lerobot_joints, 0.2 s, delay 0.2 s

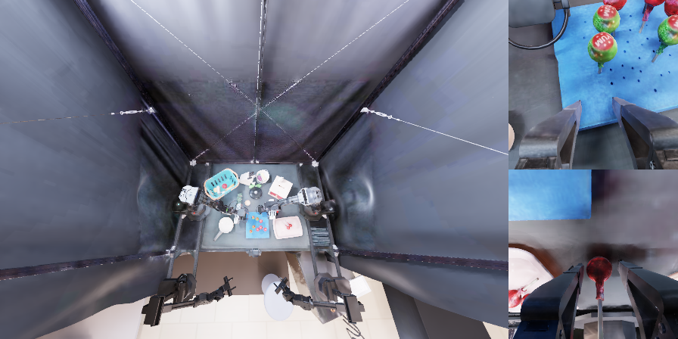R joints 3 20 19 1 75 3, -29 -175 18, 0 -42 -91, 100 1 0, 34. L joints -10 10 55 -2 -30 1, -70 60 32, -13 -80 -58, -99 17 0, 32. Camera -252 44 1246, 44 -3 -90, 0 -100 3
{"right_j1.pos": 3.4, "right_j2.pos": 19.7, "right_j3.pos": 19.0, "right_j4.pos": 1.3, "right_j5.pos": 75.0, "right_j6.pos": 3.0, "right_grip.pos": 54, "left_j1.pos": -10.1, "left_j2.pos": 9.7, "left_j3.pos": 55.0, "left_j4.pos": -1.9, "left_j5.pos": -29.6, "left_j6.pos": 0.9, "left_grip.pos": 51}

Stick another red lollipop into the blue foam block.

{"right_j1.pos": 3.6, "right_j2.pos": 20.3, "right_j3.pos": 19.2, "right_j4.pos": 1.4, "right_j5.pos": 74.9, "right_j6.pos": 2.7, "right_grip.pos": 54, "left_j1.pos": -10.0, "left_j2.pos": 10.0, "left_j3.pos": 54.9, "left_j4.pos": -1.3, "left_j5.pos": -29.1, "left_j6.pos": 0.6, "left_grip.pos": 49}
